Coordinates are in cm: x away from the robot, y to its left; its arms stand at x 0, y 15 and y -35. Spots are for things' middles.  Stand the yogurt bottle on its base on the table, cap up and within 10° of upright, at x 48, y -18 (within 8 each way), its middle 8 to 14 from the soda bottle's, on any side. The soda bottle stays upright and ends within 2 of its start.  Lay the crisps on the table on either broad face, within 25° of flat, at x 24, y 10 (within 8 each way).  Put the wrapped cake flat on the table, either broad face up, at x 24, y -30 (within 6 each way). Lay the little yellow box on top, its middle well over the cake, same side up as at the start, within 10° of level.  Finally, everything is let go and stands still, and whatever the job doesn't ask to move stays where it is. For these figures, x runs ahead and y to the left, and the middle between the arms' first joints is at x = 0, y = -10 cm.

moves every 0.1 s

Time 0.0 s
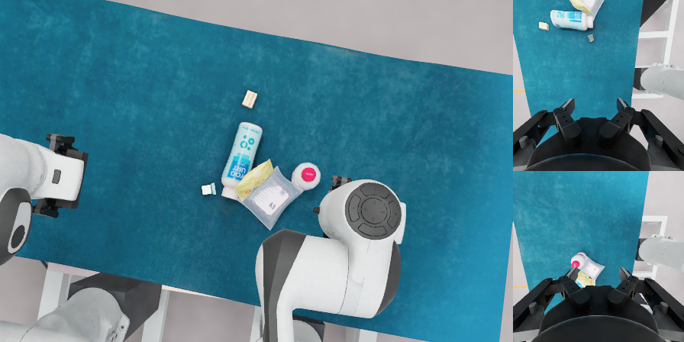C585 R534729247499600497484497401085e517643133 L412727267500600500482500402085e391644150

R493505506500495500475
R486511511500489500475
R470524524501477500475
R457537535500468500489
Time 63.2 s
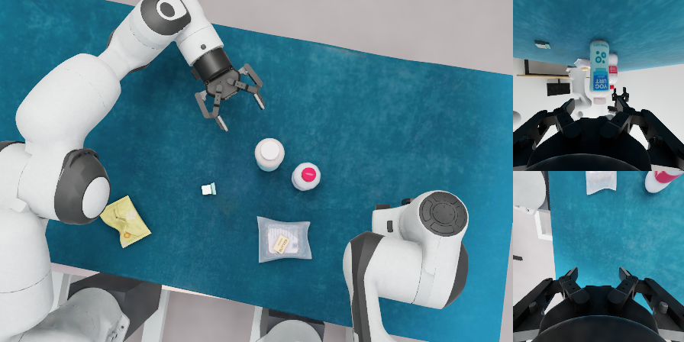C585 R580760236513598485502515599084e532637152 L494760301551516416585500552085e414695264

L489501523
L493501518
L496501512
L497501508
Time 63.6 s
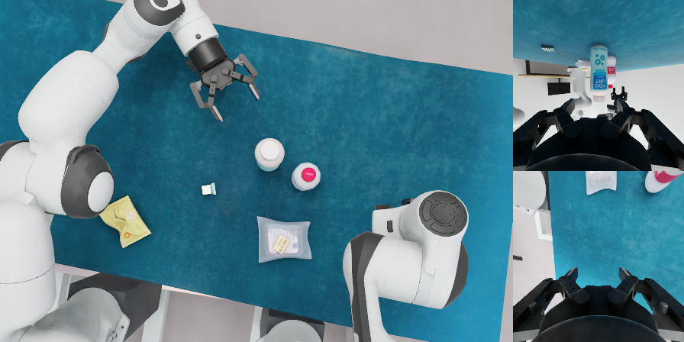C585 R580760236513598485502515599084e532637152 L492761306551516416585500552085e413701265

L499501505
L499500503
hold
hold
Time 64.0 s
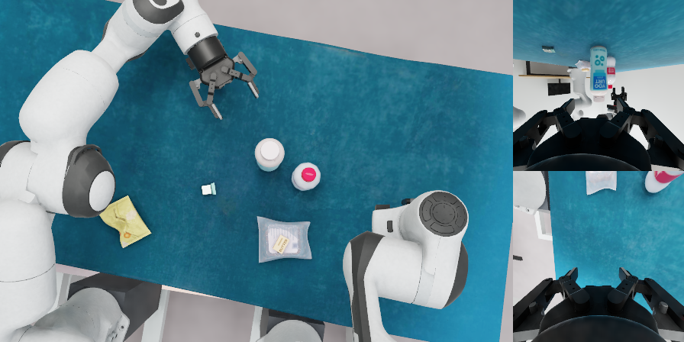C585 R580760236513598485502515599084e532637152 L491761307551516416585500552085e413702265

hold
hold
hold
hold
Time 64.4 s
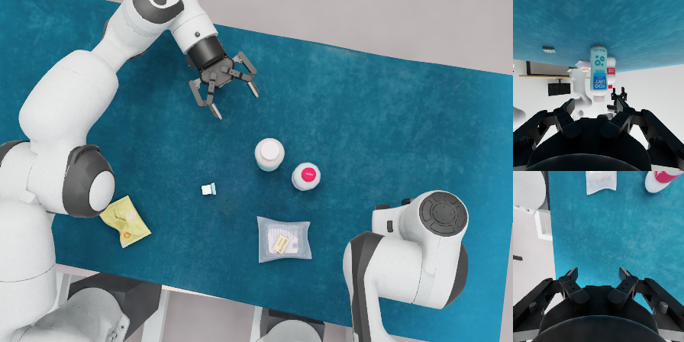C585 R580760236513598485502515599084e532637152 L491761307551517416586500552085e413702265

hold
hold
hold
hold
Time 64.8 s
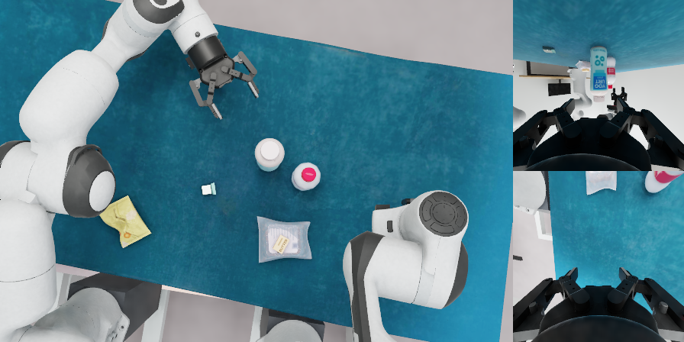C585 R580760236513598485502515599084e532637152 L491761307551517416586500552085e413702265

hold
hold
hold
hold
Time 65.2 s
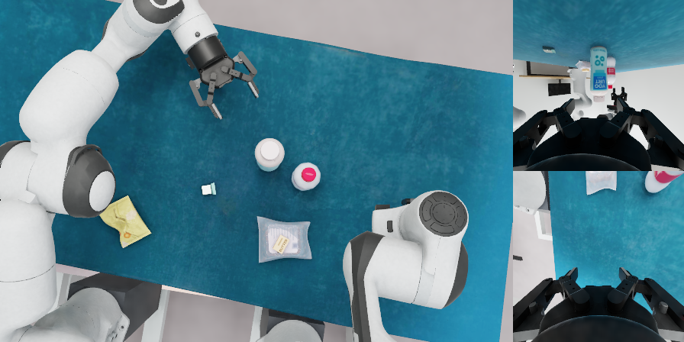C585 R580760236513598485502515599084e532637152 L491761307551517416586500552085e413702265

done
